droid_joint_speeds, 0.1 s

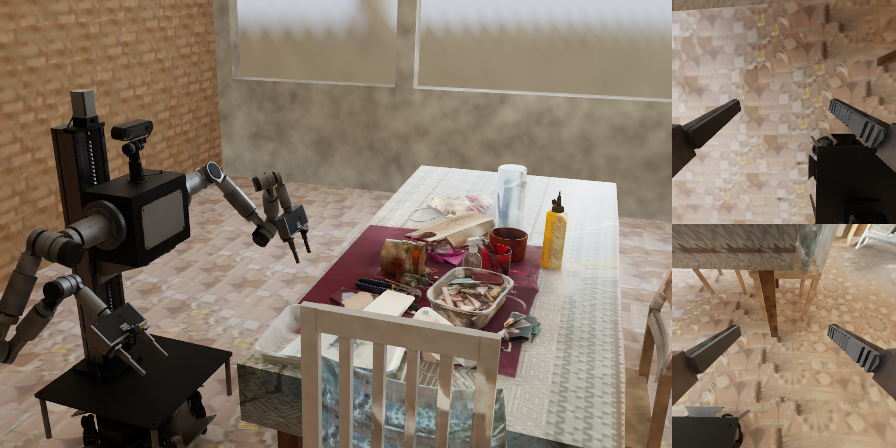R joints 79 -59 -63 -148 38 88 11, 397 -404 -79, 78 0 -62, 2 -100 3, 92. L joints -121 -69 115 -137 -35 136 -47, 477 407 -69, 30 2 -95, -1 -100 -3, 92. Torso joints 343. Base. Head 0 4. Camera 1428 -1663 884, -35 87 -34, 93 37 0

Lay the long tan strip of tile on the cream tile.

[-0.04, -0.04, -0.10, 0.00, -0.33, -0.14, 0.00, 0.00, 0.02, 0.24, 0.11, -0.05, -0.08, -0.28, -0.14, 0.00, 0.102, 0.000, 0.000, 0.00, 0.00, 0.00]
